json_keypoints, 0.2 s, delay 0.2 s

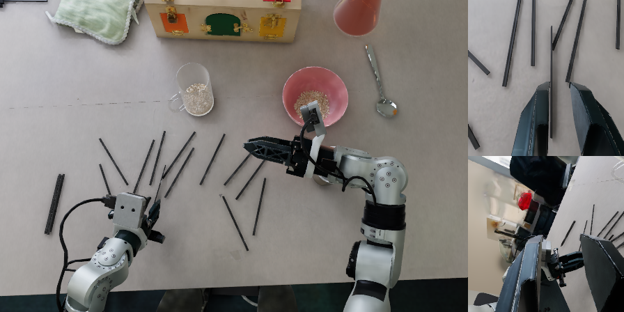R 335 -16 202, 22 97 -9, 35 -16 -92, 28. L 254 175 35, 72 -22 -65, -21 -97 9, 16. Camera 158 2 860, 23 2 -97, 4 -100 -1
{"right": {"points": [308.4, -132.9, 212.4, 326.2, -12.4, 223.9, 343.1, -20.2, 179.8]}, "left": {"points": [167.2, 201.3, 113.8, 250.2, 156.9, 37.1, 258.0, 192.3, 33.7]}}

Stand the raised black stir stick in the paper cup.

{"right": {"points": [308.5, -132.8, 212.4, 326.6, -12.3, 223.7, 343.3, -20.2, 179.6]}, "left": {"points": [169.1, 201.6, 108.7, 252.2, 157.3, 32.1, 259.9, 193.3, 28.6]}}
